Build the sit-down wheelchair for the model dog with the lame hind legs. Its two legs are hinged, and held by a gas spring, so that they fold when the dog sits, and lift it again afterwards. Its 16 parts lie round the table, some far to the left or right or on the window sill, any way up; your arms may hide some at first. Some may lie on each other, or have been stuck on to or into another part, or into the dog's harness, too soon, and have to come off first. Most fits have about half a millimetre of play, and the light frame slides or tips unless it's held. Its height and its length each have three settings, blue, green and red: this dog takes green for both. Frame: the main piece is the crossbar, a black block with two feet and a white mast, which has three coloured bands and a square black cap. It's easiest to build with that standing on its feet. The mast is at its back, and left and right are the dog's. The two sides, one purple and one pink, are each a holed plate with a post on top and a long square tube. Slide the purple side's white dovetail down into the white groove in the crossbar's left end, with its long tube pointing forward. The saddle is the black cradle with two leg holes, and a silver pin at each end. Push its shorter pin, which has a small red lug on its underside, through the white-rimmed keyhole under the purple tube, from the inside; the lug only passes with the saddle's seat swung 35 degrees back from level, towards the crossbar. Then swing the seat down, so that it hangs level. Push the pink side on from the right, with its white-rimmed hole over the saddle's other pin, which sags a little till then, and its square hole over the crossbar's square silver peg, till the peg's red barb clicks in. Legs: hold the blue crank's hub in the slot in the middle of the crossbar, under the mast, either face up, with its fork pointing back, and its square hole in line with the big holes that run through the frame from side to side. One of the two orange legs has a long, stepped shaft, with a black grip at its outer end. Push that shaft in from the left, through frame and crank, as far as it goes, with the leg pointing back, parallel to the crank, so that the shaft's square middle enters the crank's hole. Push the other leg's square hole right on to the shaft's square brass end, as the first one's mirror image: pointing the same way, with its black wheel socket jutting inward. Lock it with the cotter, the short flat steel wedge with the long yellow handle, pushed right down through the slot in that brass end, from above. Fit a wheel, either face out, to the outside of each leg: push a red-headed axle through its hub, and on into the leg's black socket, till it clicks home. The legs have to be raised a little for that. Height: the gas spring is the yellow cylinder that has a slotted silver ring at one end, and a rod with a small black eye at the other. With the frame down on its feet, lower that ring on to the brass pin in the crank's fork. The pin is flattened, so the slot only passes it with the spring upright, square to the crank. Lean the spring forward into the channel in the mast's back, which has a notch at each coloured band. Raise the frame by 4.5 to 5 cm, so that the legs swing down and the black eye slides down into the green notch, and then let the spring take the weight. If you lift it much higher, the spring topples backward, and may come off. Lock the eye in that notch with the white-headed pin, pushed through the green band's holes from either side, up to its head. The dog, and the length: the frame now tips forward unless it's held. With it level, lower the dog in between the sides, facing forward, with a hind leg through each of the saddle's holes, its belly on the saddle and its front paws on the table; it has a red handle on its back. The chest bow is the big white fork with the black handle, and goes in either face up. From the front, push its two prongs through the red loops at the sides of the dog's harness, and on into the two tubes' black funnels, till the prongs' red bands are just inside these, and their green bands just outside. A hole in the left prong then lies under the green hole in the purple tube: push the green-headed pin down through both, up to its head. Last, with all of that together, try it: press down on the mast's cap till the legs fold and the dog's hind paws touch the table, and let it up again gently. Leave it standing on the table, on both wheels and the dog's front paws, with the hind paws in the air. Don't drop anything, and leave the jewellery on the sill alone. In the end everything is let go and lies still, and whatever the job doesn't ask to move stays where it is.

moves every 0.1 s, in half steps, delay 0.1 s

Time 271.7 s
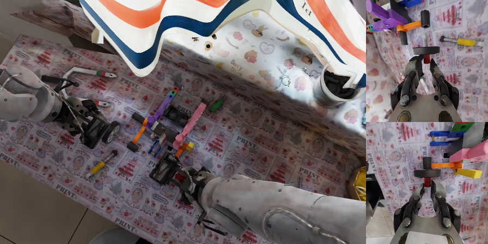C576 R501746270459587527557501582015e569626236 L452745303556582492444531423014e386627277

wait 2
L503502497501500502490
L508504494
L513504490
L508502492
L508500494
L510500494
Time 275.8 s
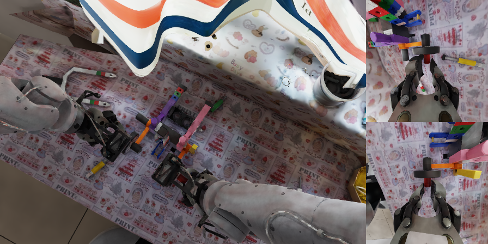C576 R503746268460587530561500580015e571626235 L465746296555583491440532426014e392628282

R521500483500512500490 L536498498505512496490
R520502481497512499490 L537500500505512496490
R522504480497512499490 L539500499505512496490
R523504482500512500490 L538502497505512496490
R522506480500512500490 L538504497504514494490
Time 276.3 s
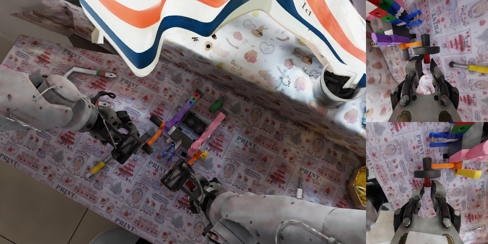C576 R508746265464587533568500573015e575626234 L472747297557582490435537433014e396629285

R520508481498512501490 L538506497502514495490
R517508482498510501490 L533506497503510497490
R512506488498506501490 L523502497504506498490
R508506488498504501490 L518502497502506499490
R509506490500506500490 L520502496501506497490
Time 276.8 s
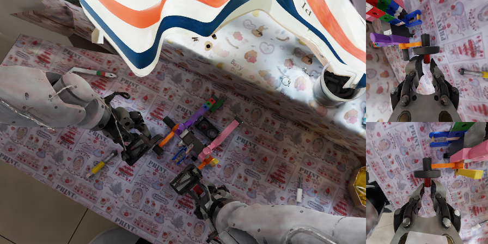C576 R512747262466587536574500568015e579627232 L479748297558581487431540440014e402630288

R509506490 L520502496501506497490
R507504491498504501490 L516500496501506497490
R507504491 L516500498501506497490
R507504491500504500490 L516502498
R507504491 L516502498501504497490
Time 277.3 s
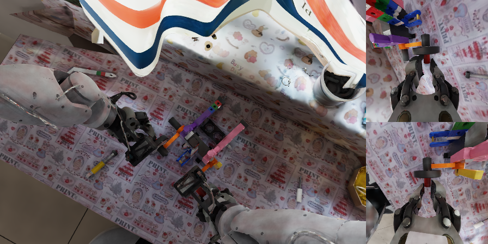C576 R514748261468587538576500564015e580628231 L482748297558580485429542444014e405631290

R505504491498504501490 L514500496
R504504494 L507500497
R500502496 L506500498
R500502496 L504500498
R500502496 L504500498
R500502496 L504498498
R500502496 L504498498
R500502496 L504500498
R498502496 L504500498
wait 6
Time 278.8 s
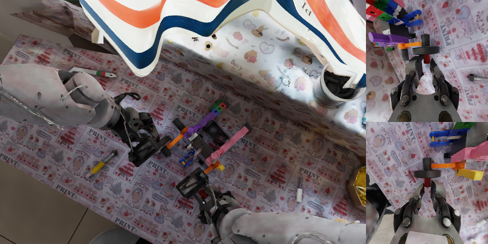C576 R515748260468587538578501563015e581629230 L484748296559579485428543445014e406632290

hold
R500500500500500500516 L500498500500502500516
R500500500500500500516 L500498500500502500516
R500500500500500500513 L500500500500500500513
hold
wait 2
